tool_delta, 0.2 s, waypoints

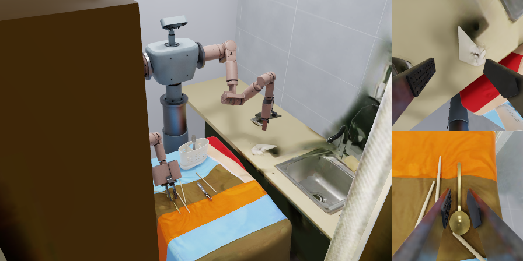R -121 1301 1284, 27 81 -52, -89 0 -45, 25. L 431 1179 1787, 1 100 -2, -33 -2 -94, 82. Camera 1334, 0 56 83, 100 0 0

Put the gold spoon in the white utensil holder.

R492502509499500500498 L500500500500500500500
